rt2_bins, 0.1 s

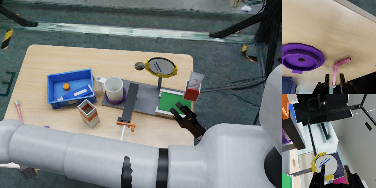R 328 138 186, 63 73 25, -1 -32 95, 41. L 247 722 29, 47 25 -85, -48 88 -1, 22. Camera -147 225 1115, 49 4 -87, 8 -100 0

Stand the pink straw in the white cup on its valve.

0 128 128 128 128 128 128 101 129 129 126 128 128 128 173
